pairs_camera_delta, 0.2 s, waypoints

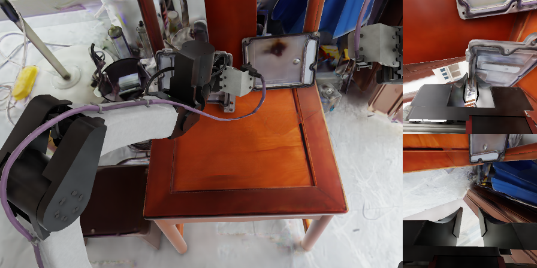R 358 -128 596, -19 1 98, -1 -100 0, 41. L -11 -182 745, 23 -62 75, 2 78 63, 15. Camera 691, -11 -49 -86

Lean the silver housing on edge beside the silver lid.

R: position x=+0 y=+0 z=+0 grip=+1 | L: position x=-12 y=-21 z=-11 rotation rx=+3.7 ry=-0.7 rz=-2.9 grip=-15
